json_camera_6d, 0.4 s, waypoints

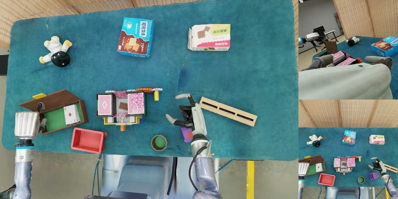R 87 29 707, -88 -42 24, 48 -81 33, 68, tips -9 88 129, -19 150 140, -25 92 89, -46 87 89, -60 89 72. L -446 63 845, 41 -26 87, 7 -95 -32, 41, tips 27 92 118, 48 135 134, 43 85 81, 56 87 66, 71 88 55. Camera 906, -19 -10 -98
{"right": {"position": [0.087, 0.029, 0.707], "rotation": [-0.058, -0.408, -0.911, 0.479, -0.812, 0.333], "gripper": 0.068, "thumb": [-0.009, 0.088, 0.129], "index": [-0.019, 0.150, 0.140], "middle": [-0.025, 0.092, 0.089], "ring": [-0.046, 0.087, 0.089], "little": [-0.060, 0.089, 0.072]}, "left": {"position": [-0.446, 0.063, 0.845], "rotation": [-0.911, -0.189, 0.367, 0.068, -0.946, -0.318], "gripper": 0.041, "thumb": [0.027, 0.092, 0.118], "index": [0.048, 0.135, 0.134], "middle": [0.043, 0.085, 0.081], "ring": [0.056, 0.087, 0.066], "little": [0.071, 0.088, 0.055]}}

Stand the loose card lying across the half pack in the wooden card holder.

{"right": {"position": [0.018, 0.046, 0.756], "rotation": [0.202, -0.580, -0.790, 0.432, -0.671, 0.603], "gripper": 0.060, "thumb": [-0.008, 0.089, 0.127], "index": [-0.019, 0.147, 0.141], "middle": [-0.025, 0.092, 0.089], "ring": [-0.046, 0.087, 0.089], "little": [-0.060, 0.089, 0.072]}, "left": {"position": [-0.446, 0.063, 0.845], "rotation": [-0.912, -0.188, 0.365, 0.068, -0.946, -0.318], "gripper": 0.039, "thumb": [0.027, 0.092, 0.118], "index": [0.048, 0.135, 0.134], "middle": [0.043, 0.085, 0.081], "ring": [0.056, 0.087, 0.066], "little": [0.071, 0.088, 0.055]}}
